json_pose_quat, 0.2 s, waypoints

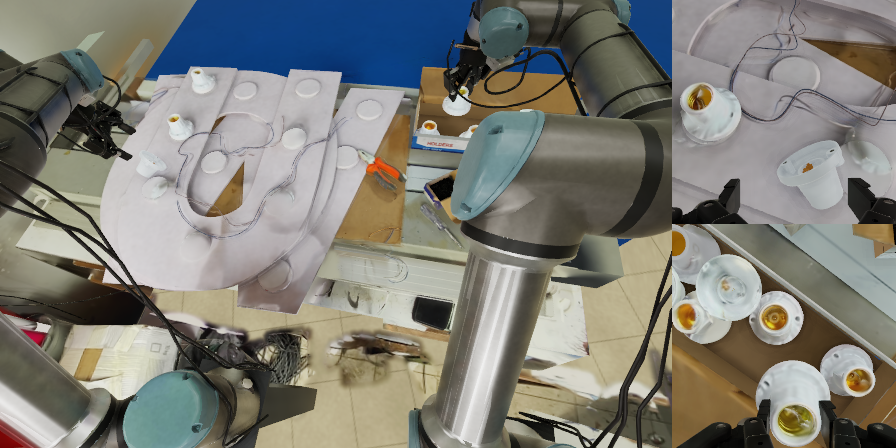R 814 -163 126, 8 4 -100, -56 83 -1, 43. L 555 686 124, 13 -36 -92, -94 -35 1, 87. Camera 78 -7 752, 44 15 -89, 17 -98 -8
{"right": {"position": [0.814, -0.163, 0.126], "rotation": [0.042, -0.290, 0.956, 0.010], "gripper": 0.043}, "left": {"position": [0.555, 0.686, 0.124], "rotation": [0.113, 0.807, -0.558, 0.158], "gripper": 0.087}}

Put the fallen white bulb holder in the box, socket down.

{"right": {"position": [0.812, -0.163, 0.102], "gripper": 0.002}, "left": {"position": [0.543, 0.684, 0.118], "rotation": [0.101, 0.843, -0.502, 0.166], "gripper": 0.079}}
